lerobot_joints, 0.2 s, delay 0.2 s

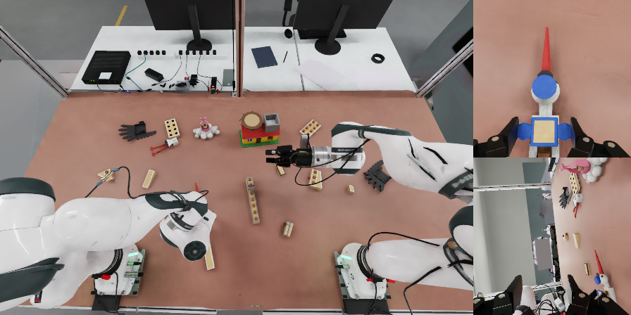R joints -2 -1 27 -149 112 113 -55, 387 -121 276, 10 98 -16, -11 -15 -98, 57. L joints -86 10 13 -152 61 147 -144, 191 181 51, 50 13 -86, 26 -97 0, 63. Camera 1 -1 1046, 44 1 -90, 1 -100 -1
{"right_j1.pos": -1.8, "right_j2.pos": -1.2, "right_j3.pos": 26.6, "right_j4.pos": -148.7, "right_j5.pos": 111.9, "right_j6.pos": 113.5, "right_j7.pos": -54.8, "right_grip.pos": 64, "left_j1.pos": -86.2, "left_j2.pos": 10.0, "left_j3.pos": 13.3, "left_j4.pos": -152.3, "left_j5.pos": 60.9, "left_j6.pos": 147.0, "left_j7.pos": -144.2, "left_grip.pos": 71}

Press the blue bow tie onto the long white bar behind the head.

{"right_j1.pos": -1.8, "right_j2.pos": -1.2, "right_j3.pos": 26.6, "right_j4.pos": -148.7, "right_j5.pos": 111.9, "right_j6.pos": 113.5, "right_j7.pos": -54.8, "right_grip.pos": 65, "left_j1.pos": -85.8, "left_j2.pos": 9.9, "left_j3.pos": 13.3, "left_j4.pos": -152.6, "left_j5.pos": 61.5, "left_j6.pos": 147.3, "left_j7.pos": -144.6, "left_grip.pos": 26}
